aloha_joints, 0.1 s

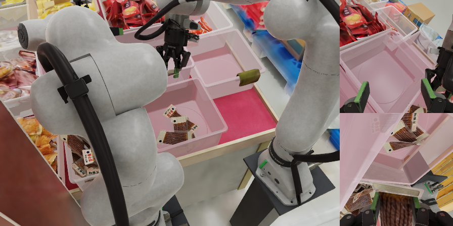R joints 20 11 -3 -117 28 104 69, 427 -20 272, -46 33 -83, -82 -51 26, 50. L joints 4 -5 -1 -131 -75 125 89, 577 137 405, 38 -77 -51, -69 -60 40, 83. Camera -283 304 1113, 53 -24 -82, -41 -91 0
[0.071, -0.086, -0.020, -2.283, -1.307, 2.177, 1.554, 0.92, 0.358, 0.198, -0.055, -2.043, 0.497, 1.816, 1.198, 0.56]

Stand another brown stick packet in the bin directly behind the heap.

[0.077, -0.119, 0.002, -2.324, -1.382, 2.091, 1.656, 0.92, 0.276, 0.385, -0.065, -1.778, 0.628, 1.655, 1.164, 0.13]
